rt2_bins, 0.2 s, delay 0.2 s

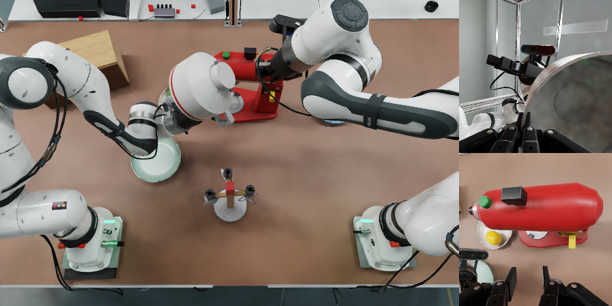R 389 -85 379, 29 28 -91, 3 -96 -29, 36. L 327 52 349, -5 -74 67, 4 67 74, 4. Camera -106 22 1058, 36 1 -93, 0 -100 -1

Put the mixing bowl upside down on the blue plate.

0 117 139 160 151 129 145 0 128 128 128 128 128 128 254
